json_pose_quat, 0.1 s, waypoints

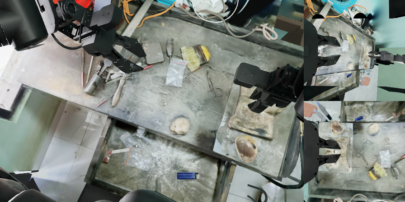R 451 -159 84, 1 0 -100, 99 11 1, 21. L 394 209 153, 17 -64 -75, -97 -26 0, 37. Camera 158 56 828, 21 10 -97, 43 -90 0
{"right": {"position": [0.451, -0.159, 0.084], "rotation": [0.002, 0.666, 0.746, 0.004], "gripper": 0.021}, "left": {"position": [0.394, 0.209, 0.153], "rotation": [0.217, 0.742, -0.567, 0.283], "gripper": 0.037}}

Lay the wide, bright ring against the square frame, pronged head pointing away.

{"right": {"position": [0.463, -0.158, 0.081], "rotation": [0.003, 0.655, 0.756, 0.000], "gripper": 0.010}, "left": {"position": [0.387, 0.242, 0.153], "rotation": [0.225, 0.724, -0.590, 0.279], "gripper": 0.038}}
